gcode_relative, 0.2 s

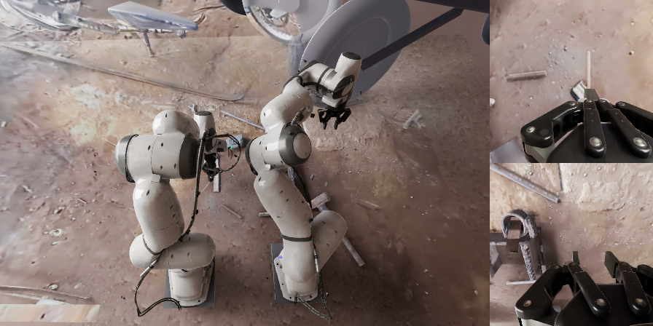R 547 -408 246, -20 -2 -98, -3 -100 2, 46. L 383 145 72, -44 0 -90, 64 70 -31, 3. Camera -164 11 1269, 46 -2 -89, -4 -100 1

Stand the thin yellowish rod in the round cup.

T1 G91 G1 X2.0 Y-23.9 Z13.1 A-0.2 B-1.3 C-0.3 S45.6
T2 G91 G1 X4.2 Y-14.5 Z6.0 A-2.2 B-0.1 C-4.5 S0.0
